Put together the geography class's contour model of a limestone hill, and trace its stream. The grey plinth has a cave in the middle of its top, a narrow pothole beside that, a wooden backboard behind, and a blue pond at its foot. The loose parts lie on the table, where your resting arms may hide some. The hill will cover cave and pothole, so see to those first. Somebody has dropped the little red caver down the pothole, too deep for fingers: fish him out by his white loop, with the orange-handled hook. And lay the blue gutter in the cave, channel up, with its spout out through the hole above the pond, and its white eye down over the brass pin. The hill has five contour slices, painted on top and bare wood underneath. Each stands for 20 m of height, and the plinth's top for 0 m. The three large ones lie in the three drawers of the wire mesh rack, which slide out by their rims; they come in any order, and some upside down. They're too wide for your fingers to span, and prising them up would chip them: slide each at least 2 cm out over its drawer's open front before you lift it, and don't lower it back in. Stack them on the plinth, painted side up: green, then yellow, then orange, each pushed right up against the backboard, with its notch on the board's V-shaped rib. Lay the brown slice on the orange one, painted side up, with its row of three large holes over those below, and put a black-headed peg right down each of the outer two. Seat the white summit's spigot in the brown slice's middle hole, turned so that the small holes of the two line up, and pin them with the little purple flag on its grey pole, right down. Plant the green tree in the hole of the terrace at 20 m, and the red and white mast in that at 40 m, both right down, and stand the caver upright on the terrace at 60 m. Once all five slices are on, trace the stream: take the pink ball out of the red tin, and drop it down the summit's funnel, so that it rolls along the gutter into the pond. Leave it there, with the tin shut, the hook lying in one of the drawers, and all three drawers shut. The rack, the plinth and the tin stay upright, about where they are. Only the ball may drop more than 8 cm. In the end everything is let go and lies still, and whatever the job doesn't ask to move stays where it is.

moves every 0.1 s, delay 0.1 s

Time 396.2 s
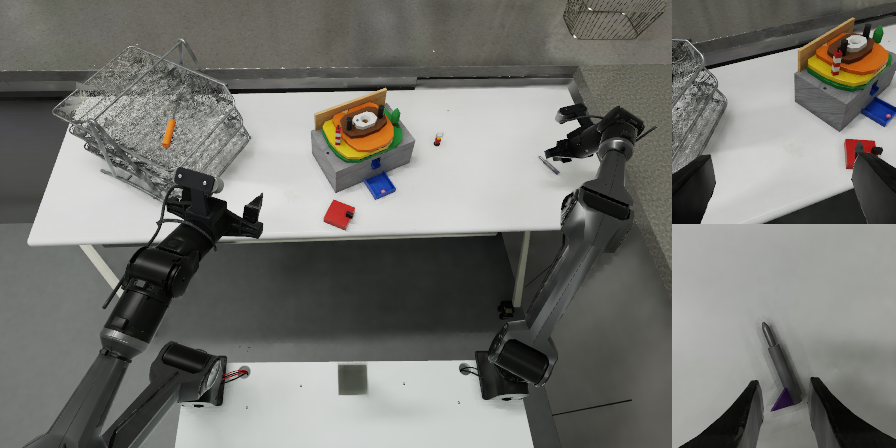C561 R646710419500592539598492519026 L459653351525546585596503471083

R499497499502520514500
R499497499502520514500
R498498499502521514500
R497499499501520514500
R497499499501520514500
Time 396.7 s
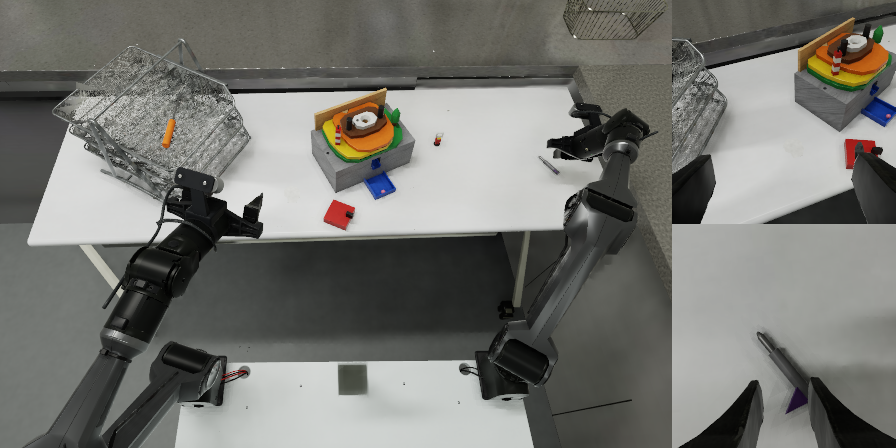C561 R647710419496591542599510489026 L459653351525546585596503471083

R498498499501520514500
R498498499501520515500
R498499499501520515500
R497500498501520515500
R497501498500520515500
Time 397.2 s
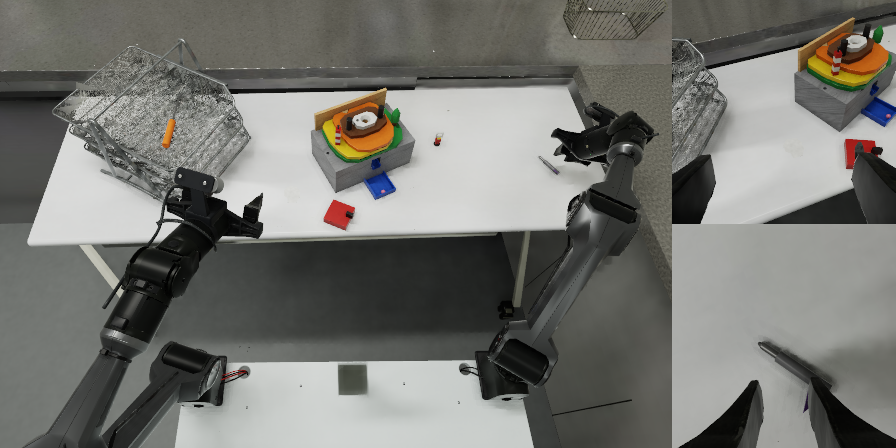C561 R647710419492589544588527460026 L459653351525546585596503471083

R497499499501520515500
R498496500501520515500
R498497500501520515500
R498496500501519515500
R498497500500519515500
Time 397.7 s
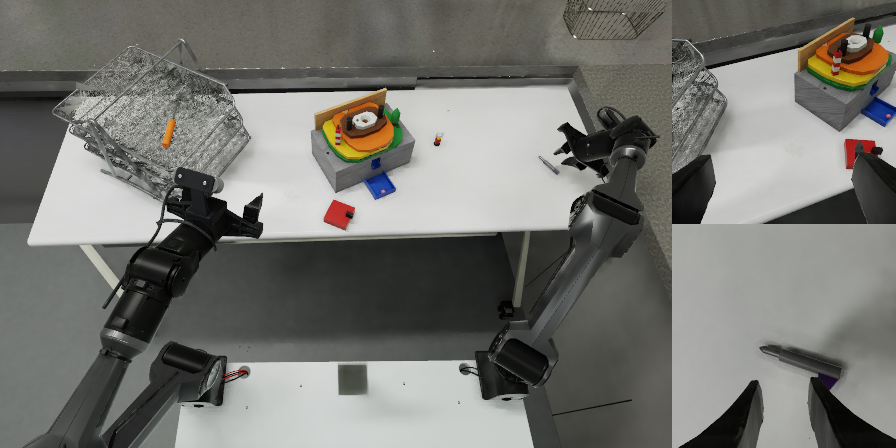C561 R647710418489588546565542437026 L459653351525546585596503471083

R498497500500519515500
R497498500500519516500
R497499499500519516500
R496500499500519516500
R497500499499519516500
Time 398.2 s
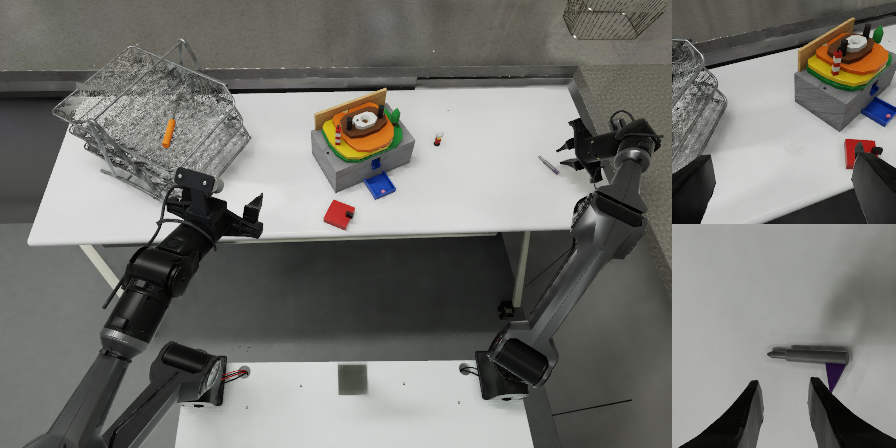C561 R648710418485586549535551421026 L459653351525546585596503471083

R497498500500519516500
R497497500500519516500
R497497500499518516500
R497496500499518516500
R496496500499518517500
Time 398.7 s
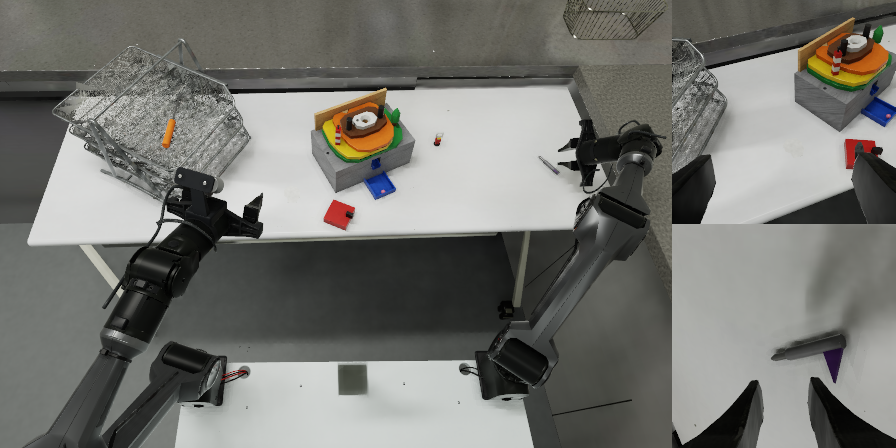C561 R648711418483584551501552415026 L459653351525546585596503471083

R496497500499518517500
R496498499499518517500
R495499499498518518500
R495499499498518518500
R496498499499518518500
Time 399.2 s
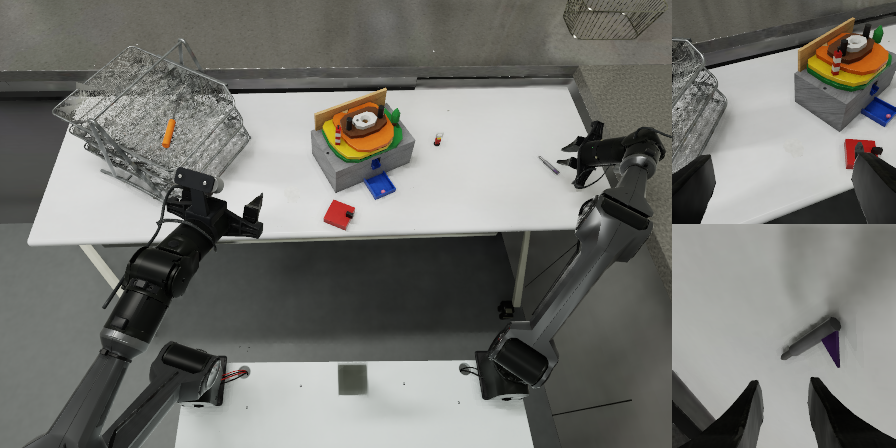C561 R648710418480582554467546418026 L459653351525546585596503471083

R495499499498517518500
R495498499498517518500
R495498500498517518500
R495499499498517518500
R495499499498517519500
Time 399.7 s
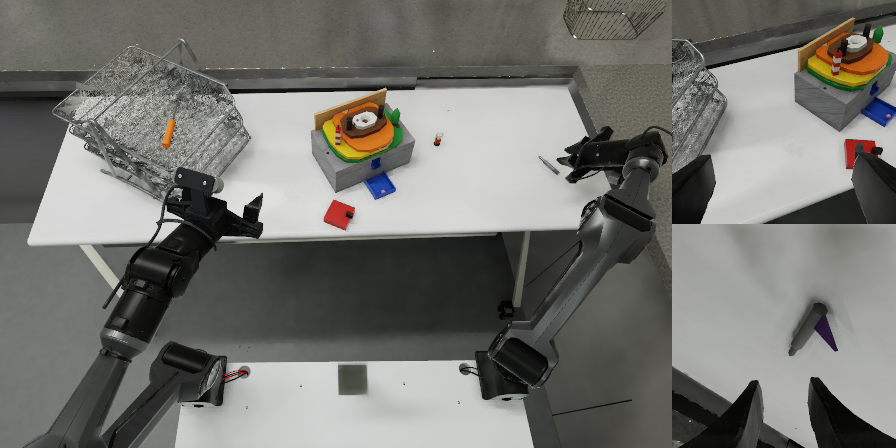C561 R649710418478579557437533430026 L459653351525546585596503471083

R495499499498517519500
R495498499498517519500
R494499499498511514500
R494498500499505508500
R493498500500501504500
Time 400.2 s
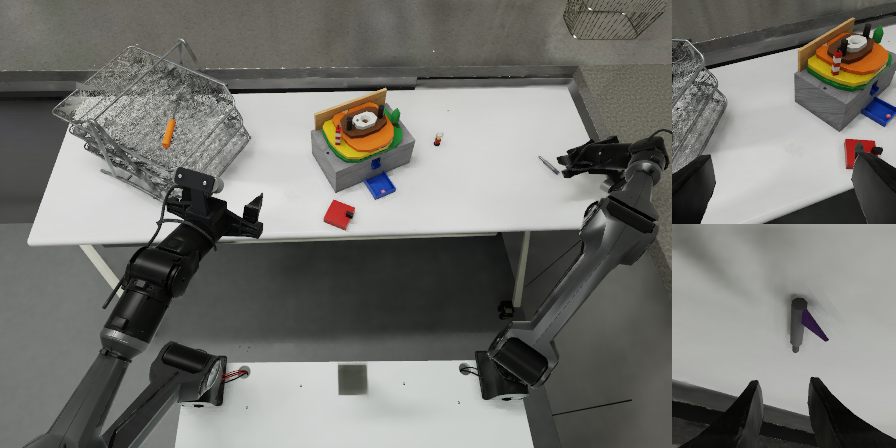C561 R649710417476577559418516446026 L459653351525546585596503471083

R493498500501499503500
R493498500501499503500
R493497500501498503500
R494497500
R495498499
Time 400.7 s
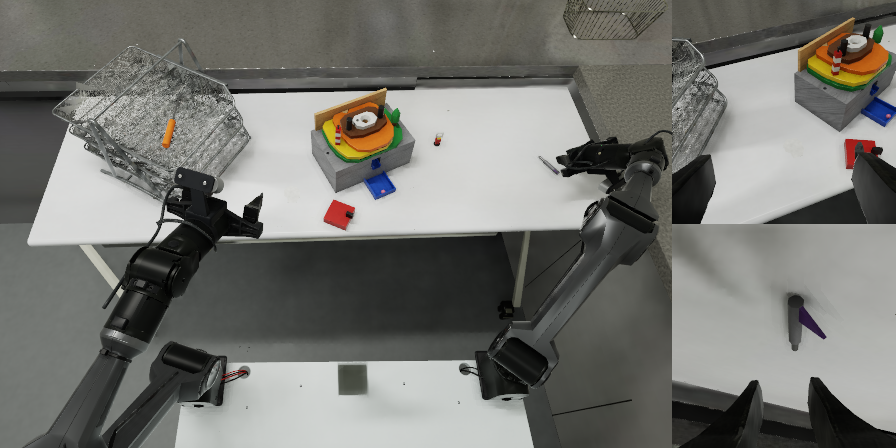C561 R648710418475576560416515447026 L459653351525546585596503471083

R497498499
R498499499
hold
hold
hold
